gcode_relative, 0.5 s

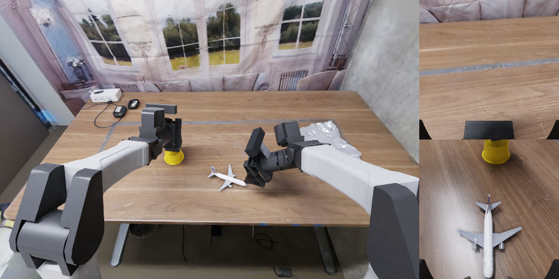R 395 -107 71, 29 68 -67, 92 -40 -1, 43. L 539 168 104, 85 -11 -51, -13 -99 0, 45. Camera 23 15 645, 69 2 -73, 1 -100 -2

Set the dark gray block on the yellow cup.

T1 G91 G1 X0.0 Y0.0 Z0.0 A0.0 B0.0 C0.0 S42.4
T2 G91 G1 X0.2 Y0.7 Z0.1 A0.0 B0.0 C0.0 S0.0
